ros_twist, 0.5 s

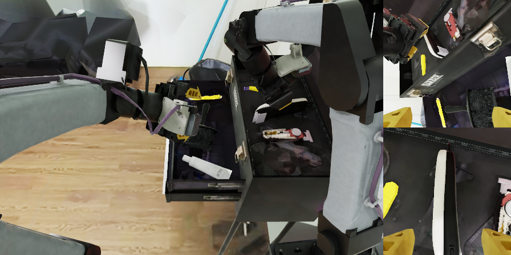R 387 -231 90, 8 -57 -81, -99 -15 1, 56. L 286 8 150, 20 -83 -52, -63 30 -71, 65. Camera -79 45 563, 62 -6 -78, -10 -100 0

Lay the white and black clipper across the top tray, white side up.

right_twist: {linear: {x: 0.001, y: -0.001, z: -0.001}, angular: {x: -0.01, y: 0.01, z: 0.00}}
right_gripper: {position: 0.056}
left_twist: {linear: {x: 0.000, y: 0.000, z: 0.000}, angular: {x: 0.00, y: 0.00, z: 0.00}}
left_gripper: {position: 0.066}
